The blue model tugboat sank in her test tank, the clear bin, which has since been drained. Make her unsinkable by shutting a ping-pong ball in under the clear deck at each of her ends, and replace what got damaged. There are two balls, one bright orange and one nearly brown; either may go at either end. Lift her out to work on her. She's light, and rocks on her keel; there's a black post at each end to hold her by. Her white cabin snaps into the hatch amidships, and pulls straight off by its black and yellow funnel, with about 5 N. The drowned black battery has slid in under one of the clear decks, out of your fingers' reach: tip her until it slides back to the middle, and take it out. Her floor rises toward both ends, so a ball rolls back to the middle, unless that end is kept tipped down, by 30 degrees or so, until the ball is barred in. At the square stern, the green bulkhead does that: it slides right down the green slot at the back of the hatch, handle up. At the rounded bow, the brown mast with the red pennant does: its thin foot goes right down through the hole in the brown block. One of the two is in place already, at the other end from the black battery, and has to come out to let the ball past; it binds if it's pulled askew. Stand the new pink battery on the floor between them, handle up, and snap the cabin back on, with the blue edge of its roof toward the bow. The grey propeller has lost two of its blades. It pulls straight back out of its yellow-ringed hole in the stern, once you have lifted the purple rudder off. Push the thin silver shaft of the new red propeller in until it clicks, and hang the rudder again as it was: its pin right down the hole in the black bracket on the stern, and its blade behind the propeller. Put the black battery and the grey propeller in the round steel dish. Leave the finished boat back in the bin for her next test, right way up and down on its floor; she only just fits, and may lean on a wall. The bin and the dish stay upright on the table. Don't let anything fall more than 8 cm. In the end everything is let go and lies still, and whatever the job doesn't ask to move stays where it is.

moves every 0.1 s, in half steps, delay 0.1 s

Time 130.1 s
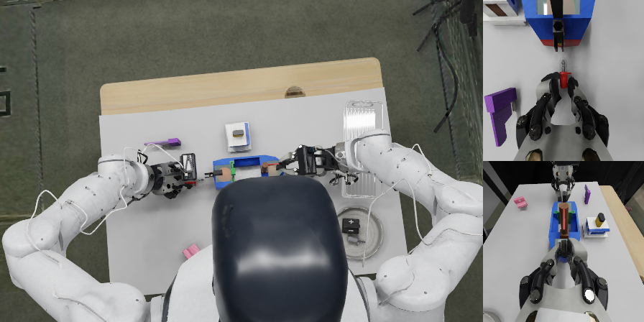C581 R525884304407534491490501600010e612801267 L467902297564576507512499401013e402794247

L514502503
L516500503
L518500503500502500490
L518500503
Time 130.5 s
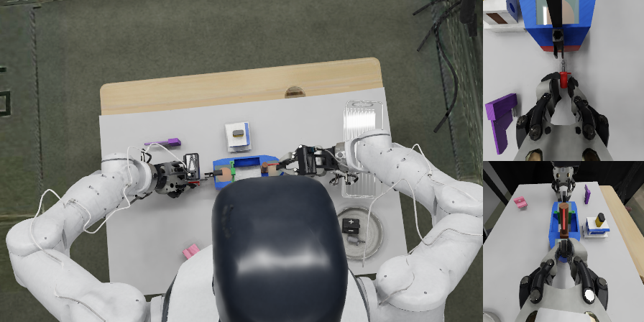C581 R525884304407534491490501600010e612801267 L470903297565576506510500401013e404795247

L512500505
L504500504
L502498504
L504498504
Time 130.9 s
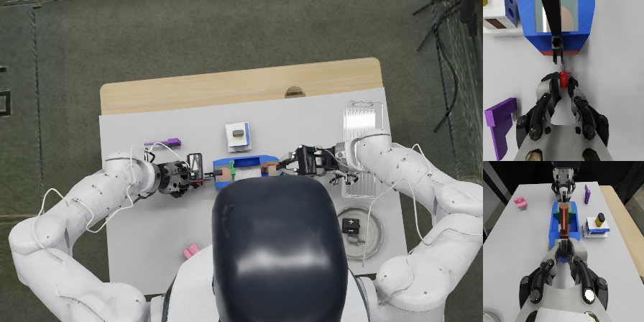C581 R525884304407534491490501600010e612801267 L472903298565576506509499400013e404796248

L502498504
L502498504
L504498502
L504498502
L502498504
L502498504
L502498504
L502498504
L502498502
L502498502
L504498504
L502498504
L502498502
L502498502
L502498504
L502498504
L502498504
L502498504
L502498502
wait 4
L502496504
L500492506500502500490
L504492504
L508496503
L514500501
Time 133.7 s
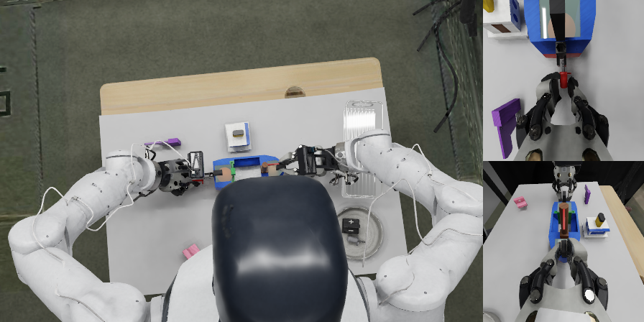C581 R525884304407534491491501600010e612801267 L472902298565576505509500400013e404795248

L518500501
L522500501
L522500501
L526500502
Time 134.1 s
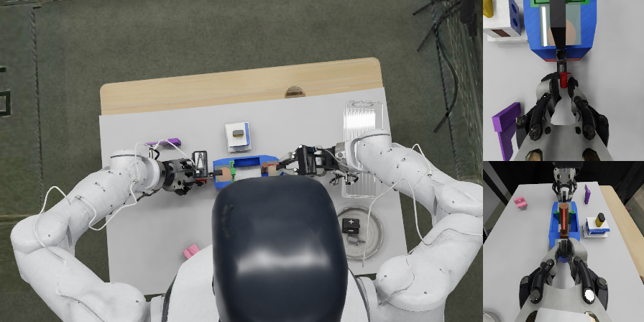C581 R525884304407534491491501600010e612801267 L474902299564577505509500400013e405796249

L528496502
L532494500
L536494498
L526496498
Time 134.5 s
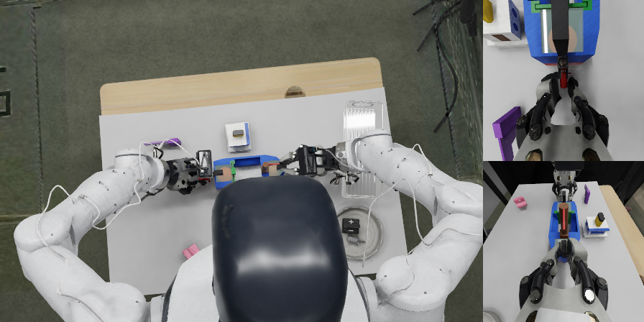C581 R526884304407535491491501600011e613801267 L477902299564577505509500400013e407797250

L518496501
L518496501
L516496501
L510496501
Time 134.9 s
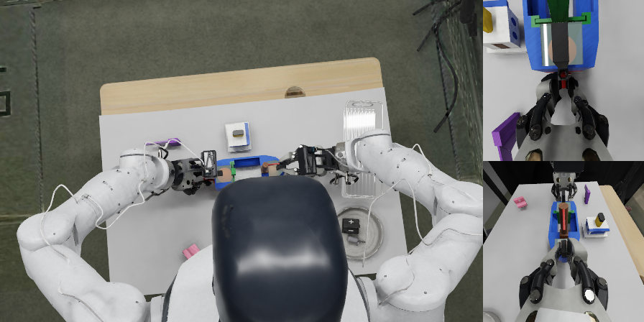C581 R525884304407534491491501600011e612801267 L480902299564577505508499400013e408797250

L510496501
L510496501
L510496501
L510496501
L510496501
L510496501
L510496501500500498526
L510496501500500498526
L506498500500500500520
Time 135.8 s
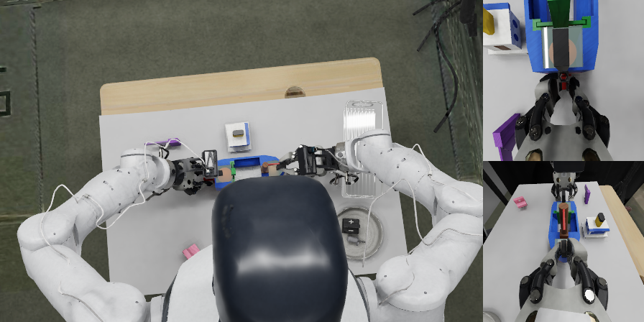C581 R525884304407534491491501600011e612801267 L480902299564576505509499400026e408797250

hold
hold
hold
hold
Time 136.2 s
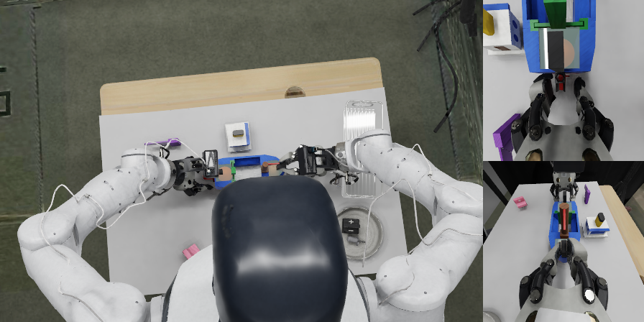C581 R526884304407534491491501600010e612801267 L481902299564577505509499400037e407797250

L500498500
L500496500
L484478495
L468462492500504500500
L451460477502514506500
L444466462505522510500
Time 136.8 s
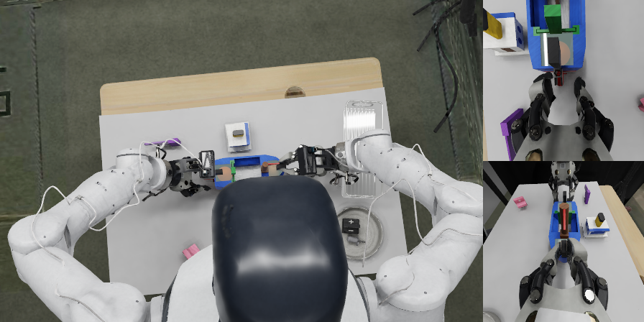C581 R525884304407534491491501600010e612801267 L478897298565576504506500400037e404794249

L462482471503516508500
L469490462501520508500
L464488445505532512500
L454486435505536514500
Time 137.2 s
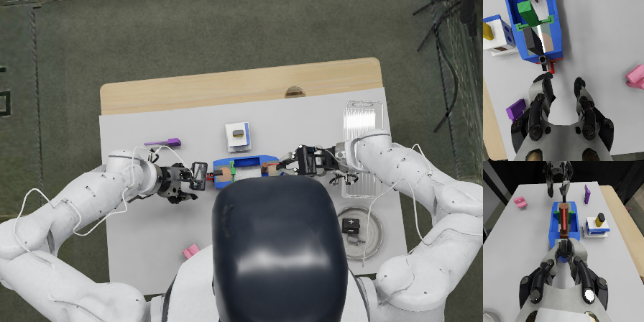C581 R525884304407534491491501600010e612801267 L471892290560580496490503401038e397788246

L456486435505536514500
L462488435505536514500
L468490434505536514500
L486496433505536514500
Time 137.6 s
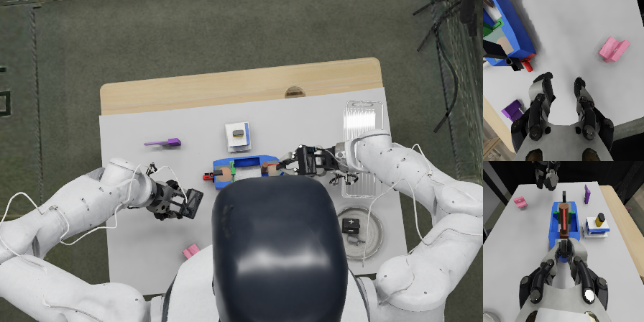C581 R525884304407534491491501600010e612801267 L464889277550586485463505407038e393782244

L499504430505536514500
L511508429505538512500
L515512427505538514500e510500523
L509508455501522508500e510496523
